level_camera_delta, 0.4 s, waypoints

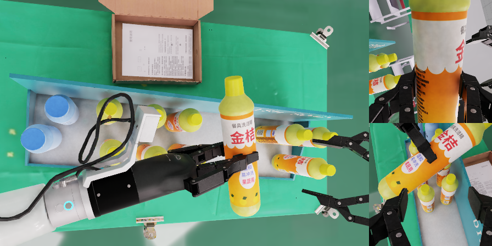R 312 412 -50, -72 67 18, 26 2 96, 72. L 230 475 -30, 97 0 25, 8 -94 -32, 45. Camera 889, 26 96 3, 96 -26 0

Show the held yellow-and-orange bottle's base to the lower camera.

R490500500497499479501 L499500502427500482487
